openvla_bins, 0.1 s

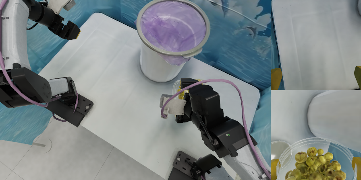R 166 21 615, -16 -38 91, 4 -92 -38, 93. L -260 -244 646, 33 -3 94, 78 58 -25, 94. Camera 758, 1 -40 -92

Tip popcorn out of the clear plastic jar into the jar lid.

138 129 128 128 131 136 221 128 128 128 128 128 128 255
